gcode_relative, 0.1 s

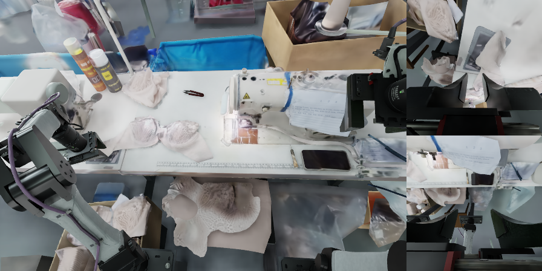R 274 -295 310, 45 2 -89, -2 -100 -3, 87. L 339 456 51, 7 3 -100, 92 38 7, 38. Camera -2 3 700, 54 11 -84, 6 -99 -9

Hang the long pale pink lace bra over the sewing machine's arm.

T2 G91 G1 X0.2 Y0.3 Z-3.1
